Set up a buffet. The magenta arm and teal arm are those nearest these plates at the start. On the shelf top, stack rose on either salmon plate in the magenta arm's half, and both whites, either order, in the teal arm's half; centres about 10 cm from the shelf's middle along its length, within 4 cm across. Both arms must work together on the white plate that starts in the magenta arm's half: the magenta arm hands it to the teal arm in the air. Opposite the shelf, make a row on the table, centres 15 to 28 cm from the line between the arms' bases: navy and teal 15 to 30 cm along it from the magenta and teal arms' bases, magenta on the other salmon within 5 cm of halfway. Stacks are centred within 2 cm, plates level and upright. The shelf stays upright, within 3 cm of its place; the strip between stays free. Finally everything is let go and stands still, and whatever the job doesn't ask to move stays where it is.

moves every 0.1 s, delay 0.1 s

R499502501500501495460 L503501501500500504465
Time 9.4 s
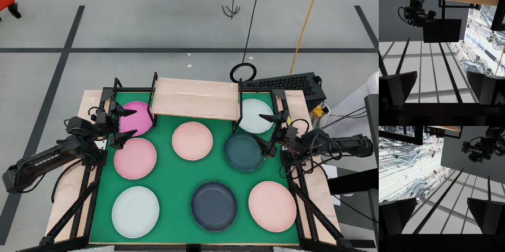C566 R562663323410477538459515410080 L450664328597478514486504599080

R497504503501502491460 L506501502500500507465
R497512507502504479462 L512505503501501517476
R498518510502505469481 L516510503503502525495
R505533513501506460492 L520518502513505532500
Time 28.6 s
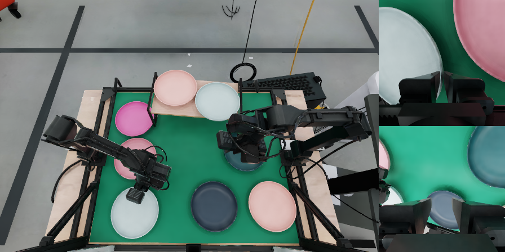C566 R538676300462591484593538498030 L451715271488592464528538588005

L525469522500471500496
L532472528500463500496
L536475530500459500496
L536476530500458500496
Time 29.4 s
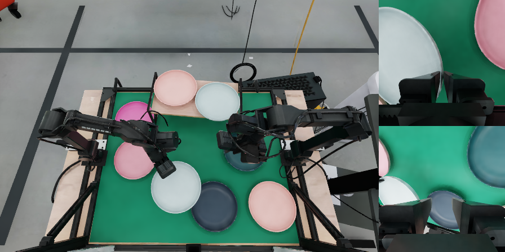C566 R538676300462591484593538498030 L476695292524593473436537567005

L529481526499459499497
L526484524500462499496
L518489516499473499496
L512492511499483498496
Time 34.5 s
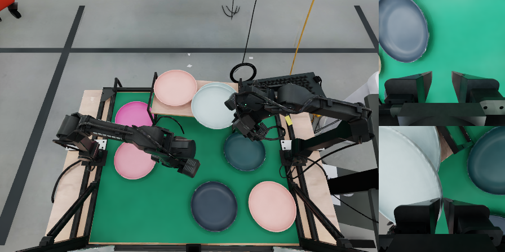C566 R543669332462590519559540429005 L495693282529594481418535546030

R502506527500519500496 L526541465500510497500
R501507516500512500496 L523536469499508497500
R500506506500505500496 L515527482500505498500
R500502503 L509519490
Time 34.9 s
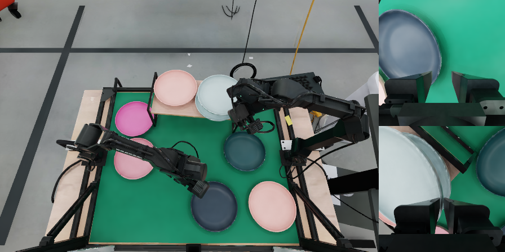C566 R544670339466590526545540420005 L503707271529593477425537555030

L504508497
L501502499
hold
hold
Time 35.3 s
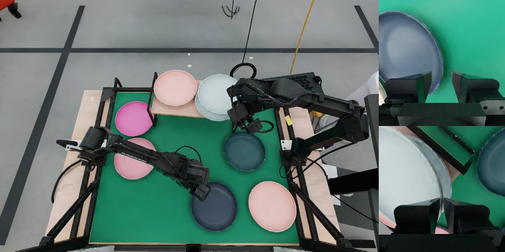C566 R544671340466590526544540419005 L504710270529593477426537556030

hold
R496504499 L502505498
R492507498 L504510497
R491511497500499499496 L506517496
R494513499 L507520495
R497511500500500498496 L506516495500500500489
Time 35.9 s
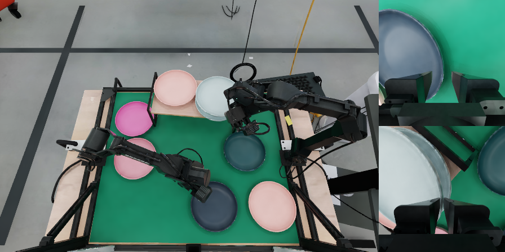C566 R541675339466591526545540420005 L506716268529593477426537556030

R499508500 L504512497500500500489
R500504500500500499518 L502506498500500500474
R499502499500500500518 L501502500500500500480
R500501500500500500514 L500501500500500500491
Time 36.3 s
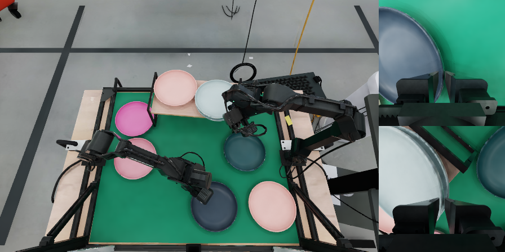C566 R541677339468591526546539420019 L507719267529593477426537557004

L500500500
R502494499 L499494500
R504488496 L499487501
R508478493 L491477506500508500497
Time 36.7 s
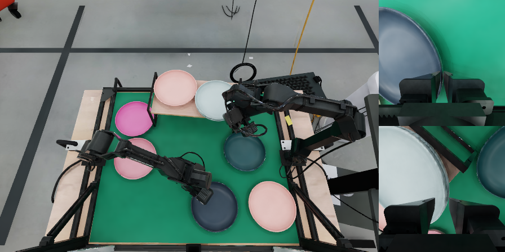C566 R542675338468591526546539420021 L507717268529593477426537557004

R512470490 L484470510500516501497
R514478484498499498509 L470471516500529501497
R514492478496498495509 L460476519499537500497
R513512469492496491506 L455485514500542499497
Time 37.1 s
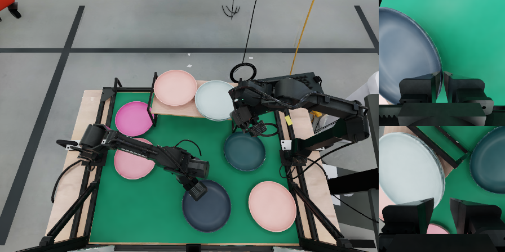C566 R547667333470592524548536420028 L497706273518593467450538578004

R513524461489495489500 L455492507501544499497
R516534453487494486500 L456498498502544499497
R517537450486494484500 L457501494502544499497
R518539449486495484500 L456503491502545499497
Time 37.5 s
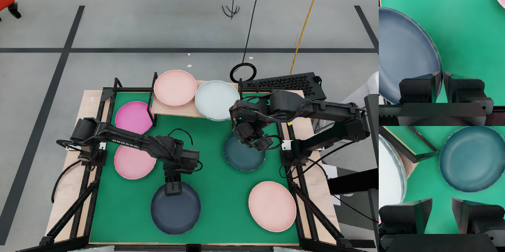C566 R553678315486599507558513420029 L480703275498593463503538593004

R519539448486495484500 L456504489502545499497
R520538448487496485500 L459506489501542500497
R520537448487496485500 L463506490500538500497
R520537449487497486500 L476508494500526501497
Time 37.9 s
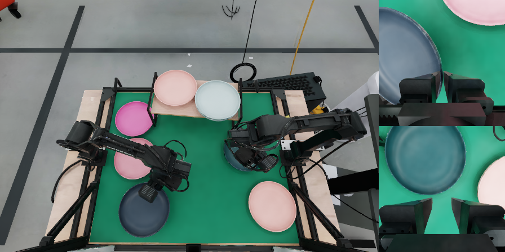C566 R560693294507599488563486423029 L463705270477593470554538575004

R521537449487497487500 L487510496500515500497
R519535456489497489500 L495507499500505500497
R516531462491498491500 L498503500
R511523477494499495500
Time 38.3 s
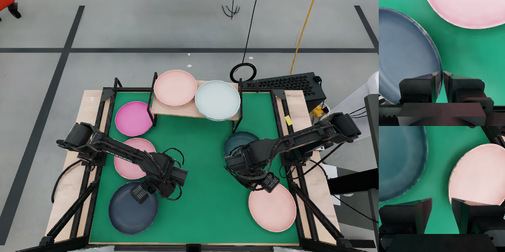C566 R568706277523594474562465429029 L460707269474593473563538567004

R507517488497500498500
R502508496
R501503498
hold
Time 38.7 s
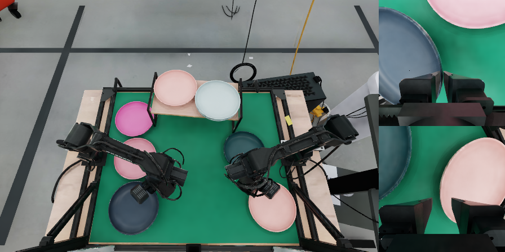C566 R569711273524593472561463430029 L460707269474593473563538568004

hold
R502506498 L500506500
R503511497 L501511501
R504517495 L502517501
R505520494 L502522500500500499497
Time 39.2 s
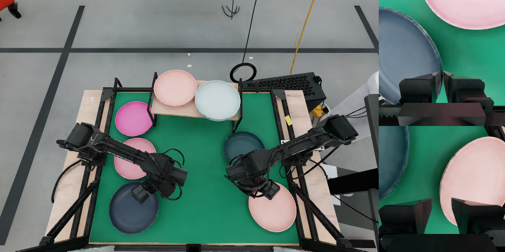C566 R570714273524593472561463430029 L460711270474592472563538568004

R505517495500500499490 L501520500
R503512496500500499490 L501516500
R501506498500500500474 L501510500
R502502499500500500479 L501507500501500499497
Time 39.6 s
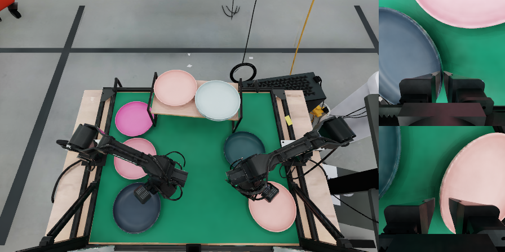C566 R572719271525593472561462430010 L461718270474593472563538568004

R500500500500500500490 L500503501501500499519
R500500500500500500495 L500502500500500499519
R499493501500501500495 L500500500500500500515
R498487501500502500495
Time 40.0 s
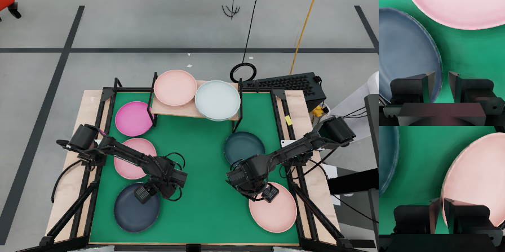C566 R571719271524593471561463430005 L461719270475593473564537567022

R489482502501512501495 L502493502
R480482504501521501495 L504487505
R467485505500532500495 L506474509
R459488505499537500495 L508465512
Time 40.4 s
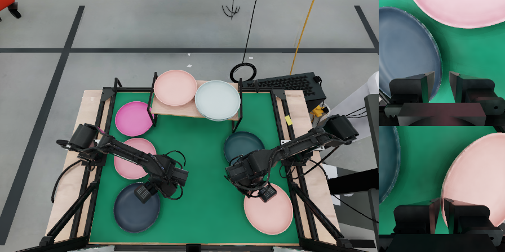C566 R564712272516593468541464416005 L462714271475593473564537568022

R455489502499539500495 L506471524501503501508
R453489500499538500495 L501483534501505502508
R453490499499537500495 L497495551501509502505
R453491500499537500495 L496500562501512502500
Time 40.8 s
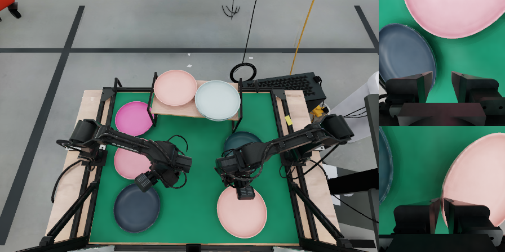C566 R546709273497593464492463407005 L463706284472592475567538564030

R453491500499539500495 L494502568501514501500
R453491499498540500495 L494503570501515501500
R457493498498538500495 L494505558500512500500
R462496498499534500495 L494506549500510499500
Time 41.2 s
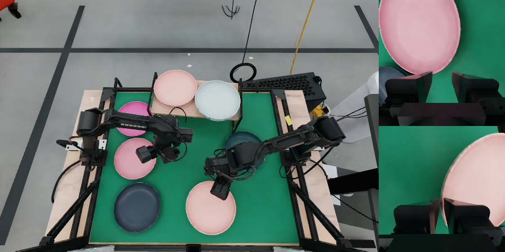C566 R528706273478593470445463425005 L462707311467592480578538549030

R475501499499523501495 L494509528500506499500
R485506500499514501495 L495513513500503500500
R494505500500505500495 L497509502
R498502500 L500503501
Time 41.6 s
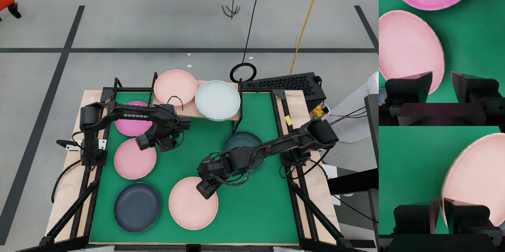C566 R520708272471593475430462440005 L460711318467593482581538545030

hold
hold
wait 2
R501505500 L498506499
R502510500499500501495 L496511498
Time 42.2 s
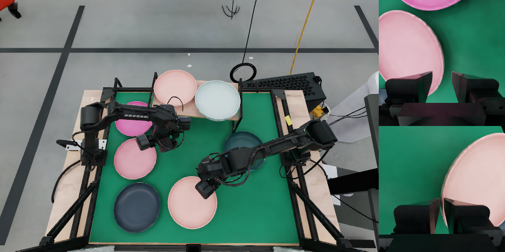C566 R520708273471593476430462440005 L459711318466592482581538545030

R503519499 L494517497
R502523499 L493519496
R502521499 L494516496499501500490
R501516500 L496512497499501500490
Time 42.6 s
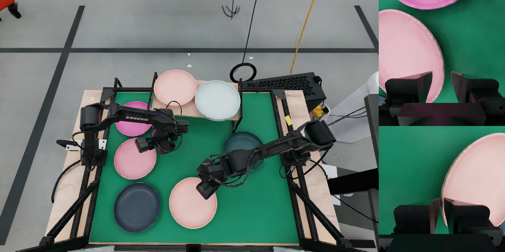C566 R521716272470592475430461440005 L457718317466592482581538544027

R500511500500500501495 L498506499500500500474
R500509500 L499502500500500500480
R500505500499500500517 L500500500500500500491
R501502500499500499517
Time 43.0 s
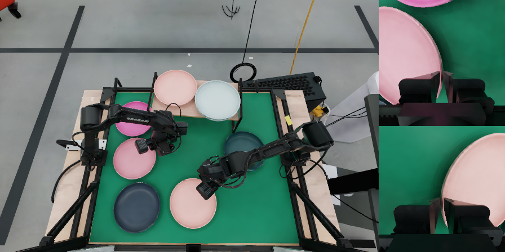C566 R521719272469592475431460440007 L457719316467592481581538544005

R501501500500500500514 L500493500
L500486500
R503494502 L503470500501495497496
R506487504 L504457501502492495496
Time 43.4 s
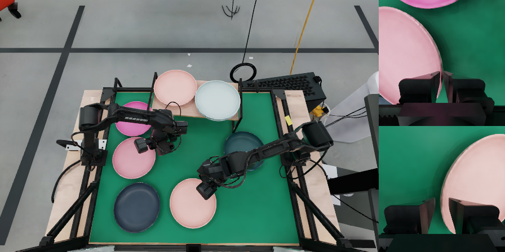C566 R521719272470592474431460440020 L457714316468593481581537545005

R511474508501499499500 L507448507504477492496
R515466512 L508445512504464491496
R526477515512495494509 L507453518503453492496
R536492516522490488509 L506462520500450494496
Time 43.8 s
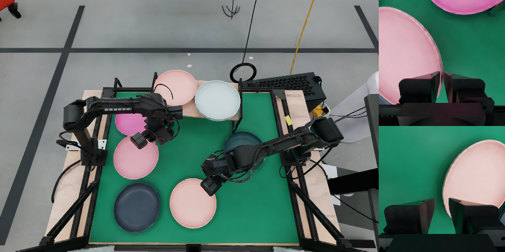C566 R527708276472593478431465437023 L460693321487597477556526578005

R549501519532481481506 L503471521497449497496
R556503523537476477500 L502474521495448498496
R552503522533475477500 L500477522493449500496
R544502521528477478500 L500477522492449500496
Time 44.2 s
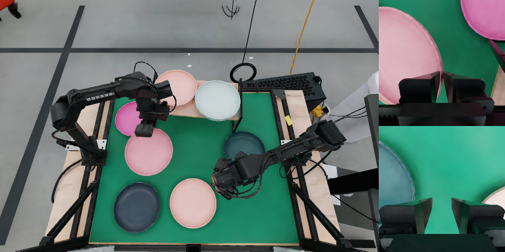C566 R548708284502598520453518414029 L460683330508595471492529595005

R528506515517485485500 L500477524492449500496
R516510511509491491500 L500476526493449499496
R506508506503498497500 L501475530496449498496
R502503502 L501474532498449498496
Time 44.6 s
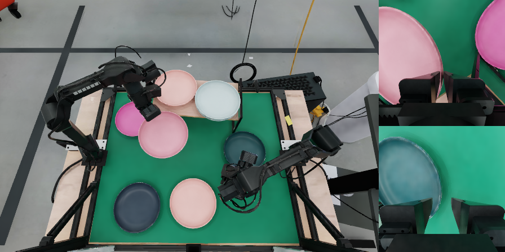C566 R555711288512593536470537412029 L460674340528593477432536564005

L502480532498449499496
L501485532497449499496
L502493532497448499496
L503496533497448499496
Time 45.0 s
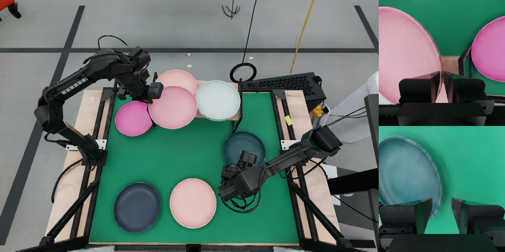C566 R555711289512593536470538413029 L461668352537593499407537503005

L504501530498453499496
L505503528499458498496
L505507519500472498496
L503509511500483499496
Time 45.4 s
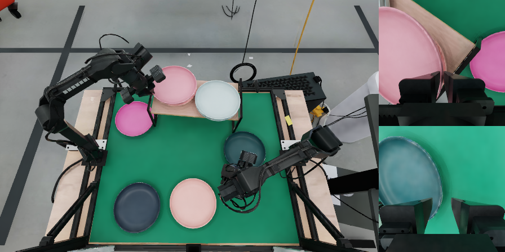C566 R555711289512593536470538413029 L463669363532593519421537451005

L501507504501494500496
hold
hold
hold
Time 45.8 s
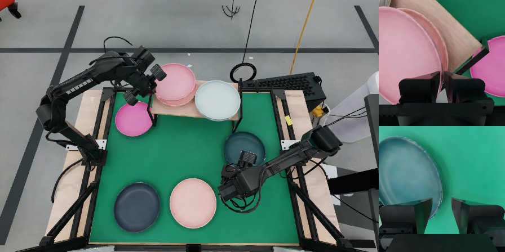C566 R555711289512593536470538413029 L463671364531593521424537447005

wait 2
R501505502 L504502501
R502510504 L508506502
R503517506 L508510501
R502519507 L505513501
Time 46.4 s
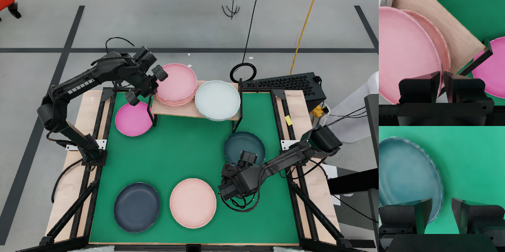C566 R556714290512592536469538413029 L465673364531593521423538448005

R502517507500499500490 L503512500500499500496
R501512505500499500490 L501510501
R500506502500500500474 L500505500500500500519
R500502500500500500479 L499502500500500500519
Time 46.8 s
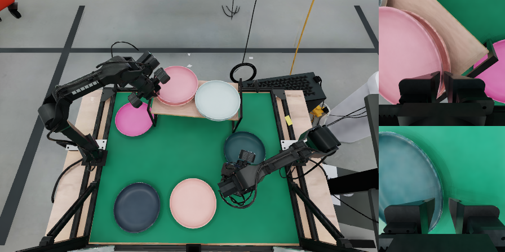C566 R557720292512592536470538413010 L466677365531593522424538447008

R500500500500500500490 L499501500500500500514
hold
R500494499 L497494498
R500488499499501500500 L495487496
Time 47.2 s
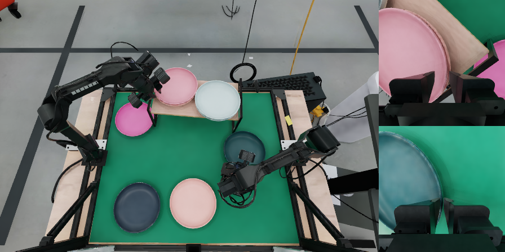C566 R557719292512592536470538413004 L466676364532592522424538448022

R500480495498509500496 L490475492
R501477491498517500496 L487468489500501501500
R500482487498530501496 L486479482502510507508
R499489486498538501496 L486496475503519512508
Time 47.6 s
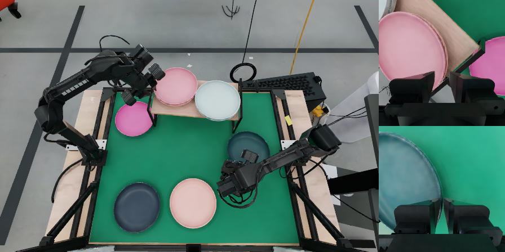C566 R557711289519593531451536421004 L461666360530593521421537451025

R497493487498545501496 L485513467503531519506
R496494489499547501496 L483522461503539522500
R495495489499548500496 L483531461502544525500
R495496488498548499496 L484534464502546525500
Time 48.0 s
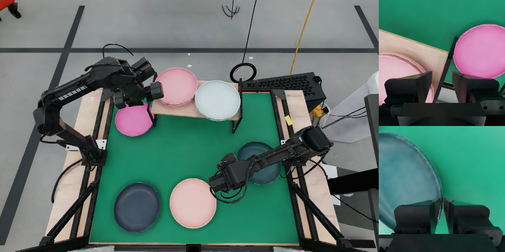C566 R555709285532594514413535466004 L455673346512598514401512499030

R493496487498548499496 L484539472502546525500
R491495487498548499496 L484543478503545525500
R490494486499548499496 L483549483503544527500
R488493485498548499496 L483552485503544527500
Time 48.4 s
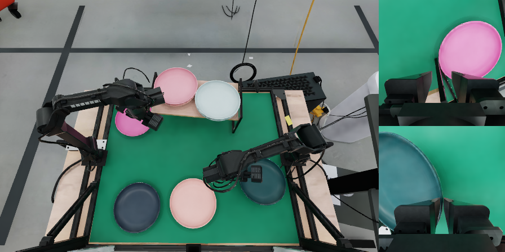C566 R552707280534593490411535527004 L448689336487598517422479559030

R489494485498542498496 L483552488501538525500
R490496485498537498496 L483552490500532522500
R493502490499524499496 L487538496500518513500
R495506494499514500496 L491524501500508506500
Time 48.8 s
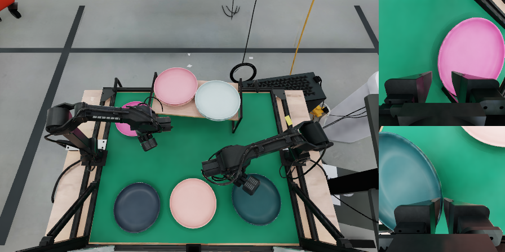C566 R548706275525593473437537568004 L442708333470592527464463586030

R498505497499505500496 L497510502
L498504501
hold
hold
